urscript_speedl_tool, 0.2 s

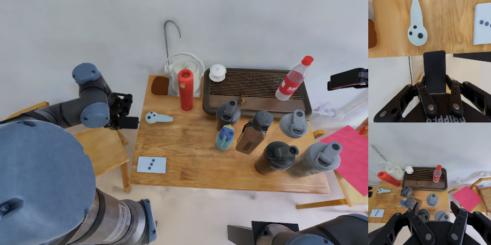R 368 347 271, 3 88 47, 100 -2 -3, 87. L -314 712 383, -1 100 -1, -6 -1 -100, 60. Camera 769, -3 88 46, 100 4 0

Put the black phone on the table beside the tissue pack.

speedl(in_tool([0.000, 0.000, 0.000, 0.00, 0.00, 0.00]), a=5) # right
rq_move(0) # right
speedl(in_tool([0.162, 0.129, -0.098, 0.00, 0.00, 0.00]), a=5) # left
rq_move(196) # left
